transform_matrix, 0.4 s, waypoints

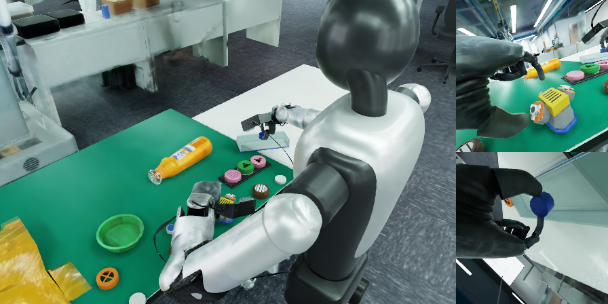R 542 -424 60, 0 -1 -100, 83 -56 1, 32, tips 50 122 95, 38 139 133, 23 110 67, 1 114 69, -21 114 67. L 372 46 99, 16 -34 -93, -74 58 -34, 68, tips 68 -91 133, 74 -150 141, 47 -101 73, 25 -111 71, 5 -114 70. Camera -179 653 886, 53 -62 -58, -76 -65 0
right matrix: 0.561 0.828 0.004 0.542 0.828 -0.561 -0.006 -0.424 -0.003 0.006 -1.000 0.060; gripper: 0.032; thumb: 0.050 0.122 0.095; index: 0.038 0.139 0.133; middle: 0.023 0.110 0.067; ring: 0.001 0.114 0.069; little: -0.021 0.114 0.067
left matrix: -0.650 -0.742 0.161 0.372 -0.742 0.576 -0.343 0.046 0.162 -0.343 -0.925 0.099; gripper: 0.068; thumb: 0.068 -0.091 0.133; index: 0.074 -0.150 0.141; middle: 0.047 -0.101 0.073; ring: 0.025 -0.111 0.071; little: 0.005 -0.114 0.070

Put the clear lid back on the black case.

right matrix: 0.565 0.825 0.008 0.542 0.825 -0.565 -0.003 -0.425 0.002 0.008 -1.000 0.115; gripper: 0.030
left matrix: -0.650 -0.743 0.161 0.372 -0.743 0.576 -0.342 0.046 0.162 -0.342 -0.926 0.099; gripper: 0.066; thumb: 0.068 -0.090 0.133
